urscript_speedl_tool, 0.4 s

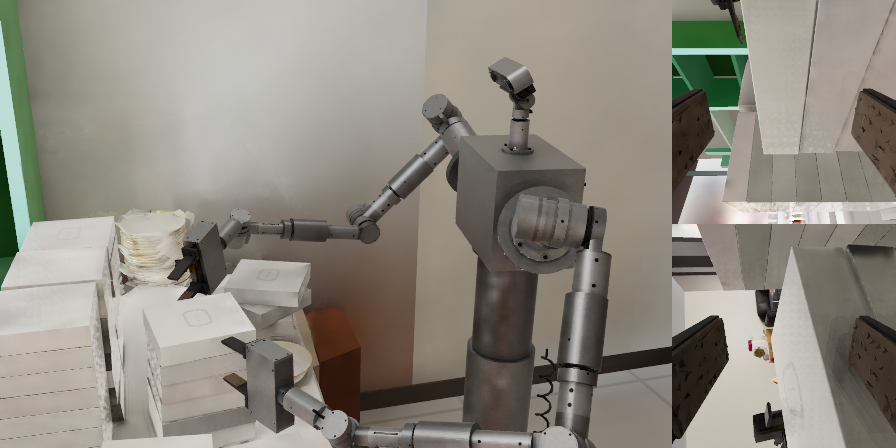R -345 706 1521, -36 24 -90, 10 97 22, 63. L -202 751 1290, -68 0 73, 0 100 0, 72. Base. Camera 990, 0 34 94, 100 0 0

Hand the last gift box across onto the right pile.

speedl(in_tool([-0.031, -0.004, 0.029, 0.00, 0.01, -0.01]), a=5) # right
rq_move(52) # right
speedl(in_tool([0.005, -0.006, 0.024, 0.01, 0.00, 0.00]), a=5) # left
rq_move(26) # left
set_base([0.000, 0.000, -0.002])
